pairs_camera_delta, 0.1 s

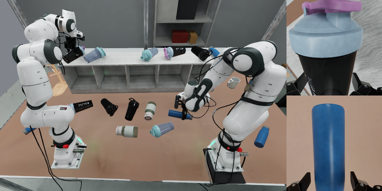R 337 171 1162, 1 72 69, 25 -67 70, 79. L -619 -349 1209, -22 74 63, 86 45 -24, 88. Camera 967, -1 -71 -70

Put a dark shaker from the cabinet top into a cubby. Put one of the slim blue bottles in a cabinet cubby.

R: position x=+0 y=+3 z=+4 rotation rx=+0.3 ry=+0.6 rz=+0.1 grip=-1 | L: position x=-4 y=+8 z=-2 rotation rx=+1.4 ry=-1.0 rz=-1.1 grip=+1
